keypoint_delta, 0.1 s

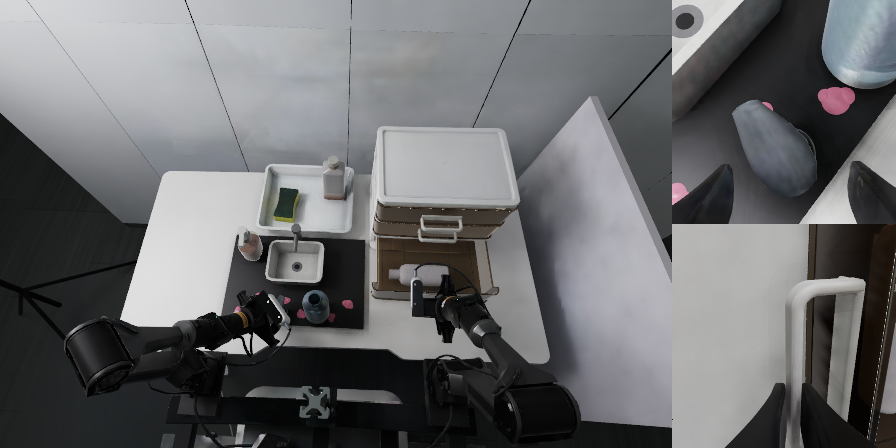R 259 976 249, 1 96 27, 5 -27 96, 8. L -179 993 240, 45 81 37, 61 3 -79, 63. Camera 1047, -1 89 46, 100 1 0

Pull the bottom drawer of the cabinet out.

R500500487500500498500504488 L498498499501500495495500502
